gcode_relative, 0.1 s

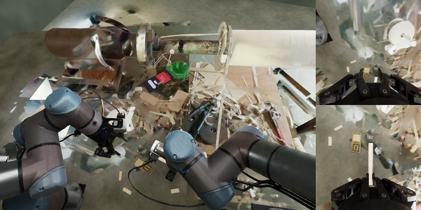R 174 -31 41, 0 -1 -100, 93 -36 0, 14. L 213 189 104, -12 -32 -94, 96 -29 -2, 51. Camera 56 -22 759, 47 12 -87, 12 -99 -7

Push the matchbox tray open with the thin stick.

T1 G91 G1 X9.1 Y1.8 Z-5.0 A0.0 B0.0 C0.5 S12.8
T2 G91 G1 X10.9 Y20.2 Z11.3 A1.3 B-0.3 C2.2 S51.2
